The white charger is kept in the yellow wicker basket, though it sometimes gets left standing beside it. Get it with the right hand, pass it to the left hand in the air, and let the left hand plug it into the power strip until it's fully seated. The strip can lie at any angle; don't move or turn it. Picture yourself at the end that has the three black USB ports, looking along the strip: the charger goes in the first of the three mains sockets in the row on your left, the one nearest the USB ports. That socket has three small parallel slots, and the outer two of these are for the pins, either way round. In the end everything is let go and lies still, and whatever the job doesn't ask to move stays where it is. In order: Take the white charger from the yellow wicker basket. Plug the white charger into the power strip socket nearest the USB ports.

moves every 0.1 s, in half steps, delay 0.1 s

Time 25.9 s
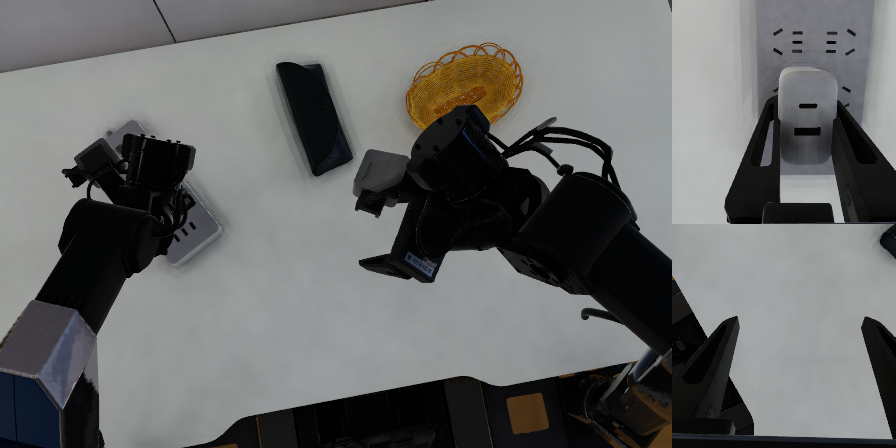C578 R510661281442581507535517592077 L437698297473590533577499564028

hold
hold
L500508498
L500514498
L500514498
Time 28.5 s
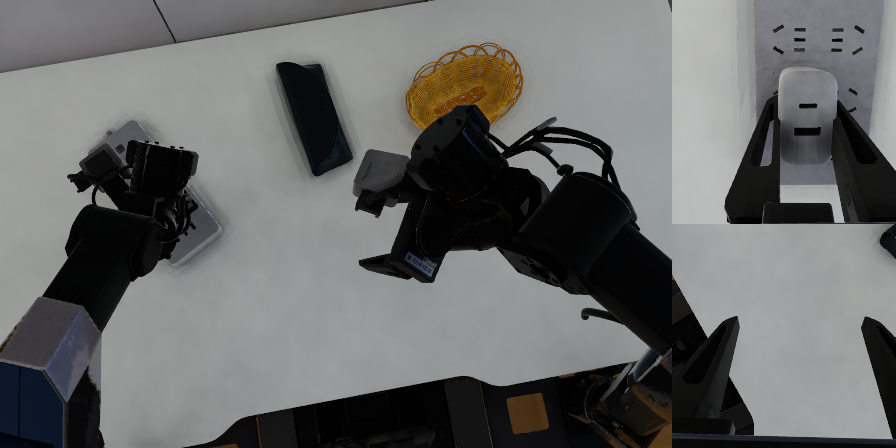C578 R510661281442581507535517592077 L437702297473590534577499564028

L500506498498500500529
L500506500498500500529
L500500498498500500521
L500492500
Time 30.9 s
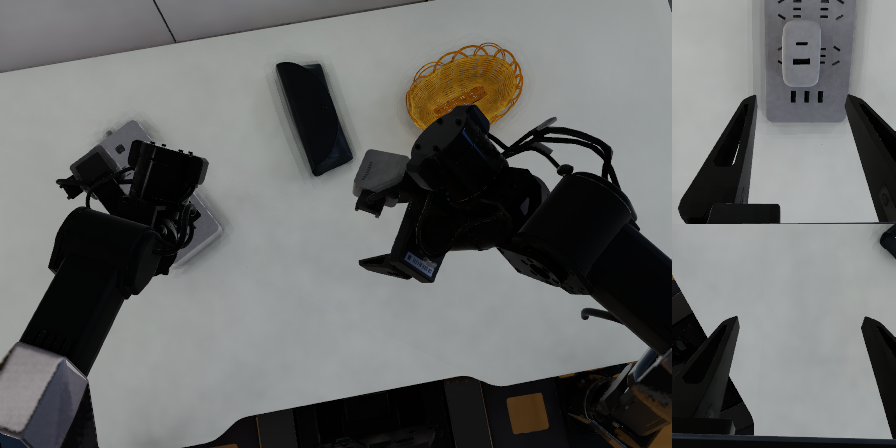C578 R510661281442581507535517592077 L442686291473591533577500564056

hold
hold
hold
hold
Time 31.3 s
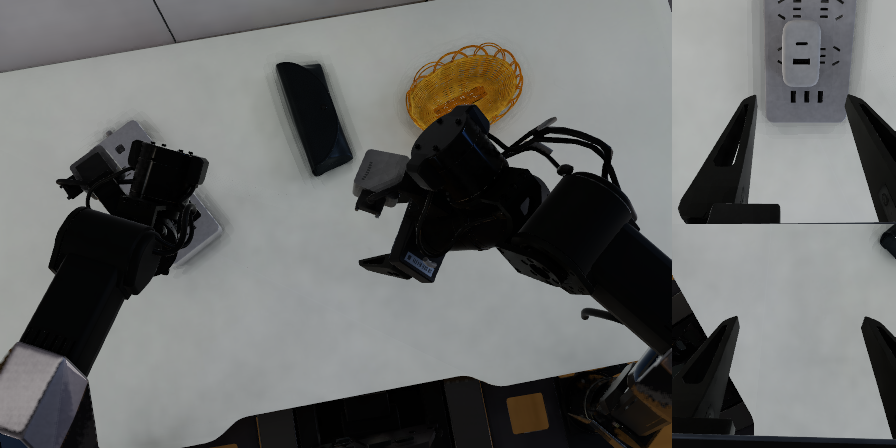C578 R510661281442581507535517592077 L442686291473591533577500564056

done
